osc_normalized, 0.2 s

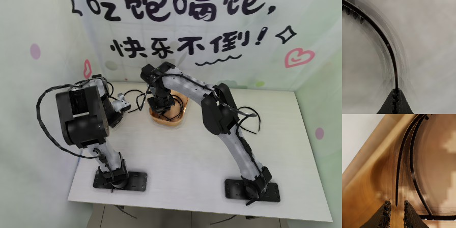R 293 127 37, -10 9 -99, 47 -88 -13, 16. L 230 324 23, -6 -6 -100, -59 -80 8, 2. Camera -177 50 824, 51 3 -86, 7 -100 1

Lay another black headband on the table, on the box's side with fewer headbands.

[-0.009, 0.006, -0.078, -0.013, 0.006, -0.003, 0.68, 0.002, 0.003, 0.005, 0.001, -0.004, 0.000, 1.00]
